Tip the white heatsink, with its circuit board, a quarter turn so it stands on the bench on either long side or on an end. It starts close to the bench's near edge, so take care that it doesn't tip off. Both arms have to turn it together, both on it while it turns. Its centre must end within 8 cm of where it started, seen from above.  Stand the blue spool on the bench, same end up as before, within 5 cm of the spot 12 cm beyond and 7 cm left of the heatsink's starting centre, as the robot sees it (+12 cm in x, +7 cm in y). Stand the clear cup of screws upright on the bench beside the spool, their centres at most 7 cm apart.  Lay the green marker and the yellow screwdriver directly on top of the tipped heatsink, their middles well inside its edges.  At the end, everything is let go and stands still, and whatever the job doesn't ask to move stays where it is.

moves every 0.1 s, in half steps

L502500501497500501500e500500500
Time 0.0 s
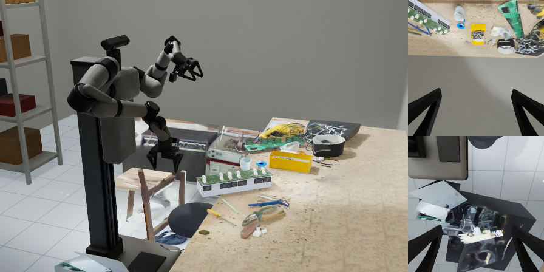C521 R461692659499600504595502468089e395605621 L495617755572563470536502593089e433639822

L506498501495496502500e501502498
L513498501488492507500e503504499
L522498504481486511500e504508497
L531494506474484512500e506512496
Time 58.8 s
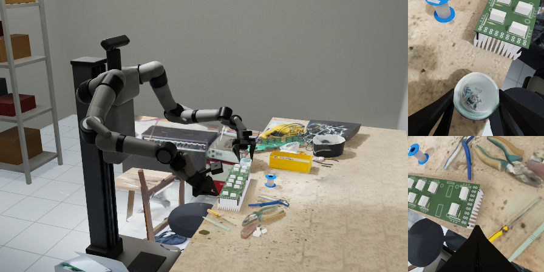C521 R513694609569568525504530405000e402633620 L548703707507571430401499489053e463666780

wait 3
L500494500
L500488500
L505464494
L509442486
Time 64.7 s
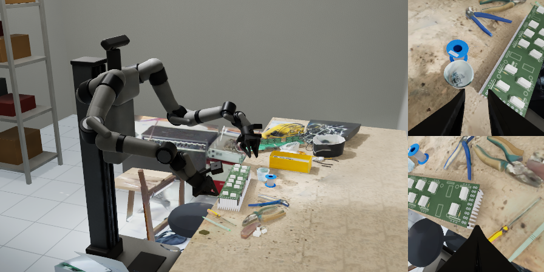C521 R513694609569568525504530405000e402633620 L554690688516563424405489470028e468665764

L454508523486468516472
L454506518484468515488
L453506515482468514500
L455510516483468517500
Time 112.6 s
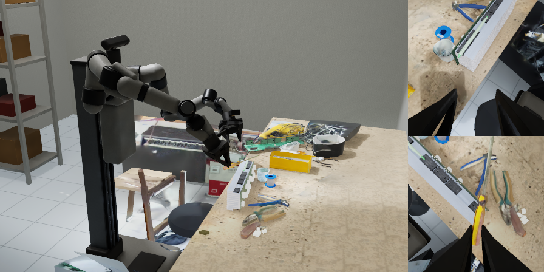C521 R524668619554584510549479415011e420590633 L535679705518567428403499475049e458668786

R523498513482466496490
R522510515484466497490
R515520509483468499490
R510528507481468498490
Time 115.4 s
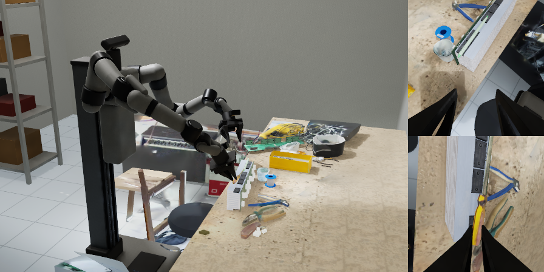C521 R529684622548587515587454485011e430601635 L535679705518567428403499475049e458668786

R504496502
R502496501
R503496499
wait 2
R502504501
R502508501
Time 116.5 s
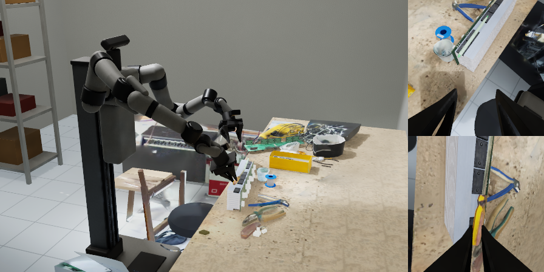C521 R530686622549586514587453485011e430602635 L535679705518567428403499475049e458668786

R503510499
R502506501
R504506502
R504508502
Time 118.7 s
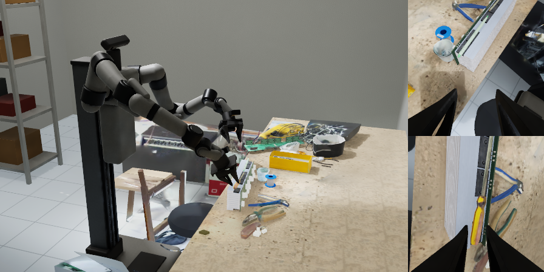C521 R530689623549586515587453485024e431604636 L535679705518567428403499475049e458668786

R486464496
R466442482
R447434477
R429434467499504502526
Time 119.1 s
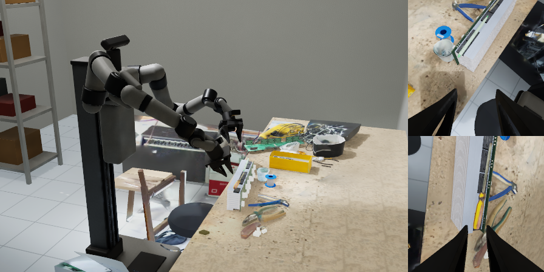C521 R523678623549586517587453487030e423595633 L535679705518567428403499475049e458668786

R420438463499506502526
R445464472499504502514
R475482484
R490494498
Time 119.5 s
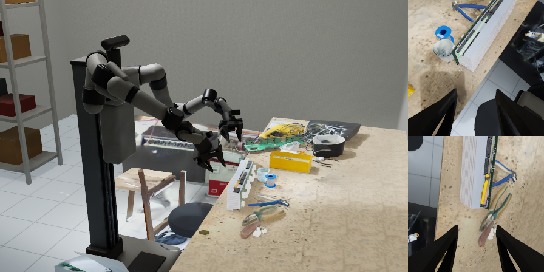C521 R514671617550586514587452485049e414589631 L535679705518567428403499475049e458668786

R488498503
R487496499
R486494493
R486496496
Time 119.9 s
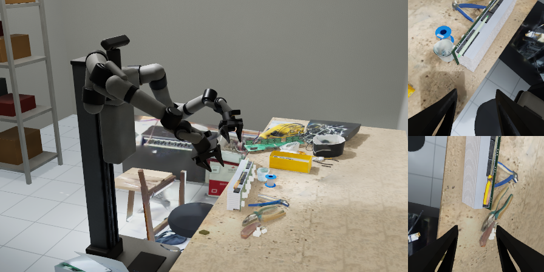C521 R512671617549586514587453486049e412588631 L535679705518567428403499475049e458668786

R487496499
R491496500
R494498499
R496500500
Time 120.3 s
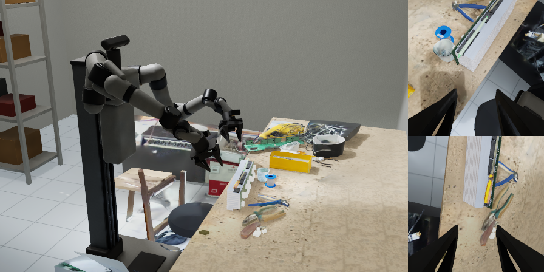C521 R512670617549586514587453486049e412587631 L535679705518567428403499475049e458668786

R495500502
R495500502
hold
hold
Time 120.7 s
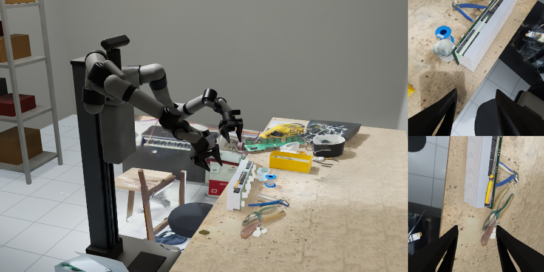C521 R511670617549586515587453486049e411587631 L535679705518567428403499475049e458668786

hold
hold
hold
hold
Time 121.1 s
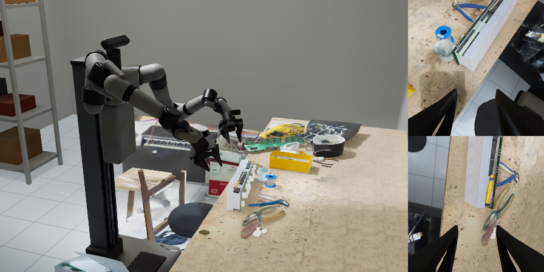C521 R511670617549586515587453486049e411587631 L535679705518567428403499475049e458668786

hold
hold
hold
hold
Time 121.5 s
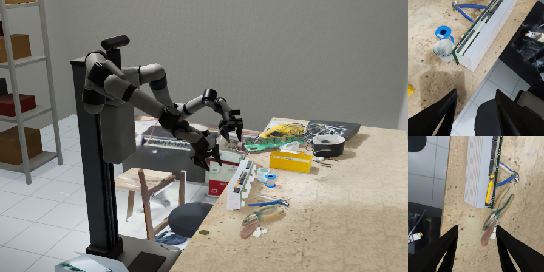C521 R511670617549586515587453486049e411587631 L535679705518567428403499475049e458668786

hold
hold
hold
hold
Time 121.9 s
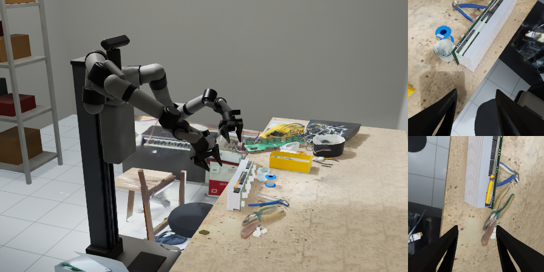C521 R511670617549586515587453486049e411587631 L535679705518567428403499475049e458668786

done
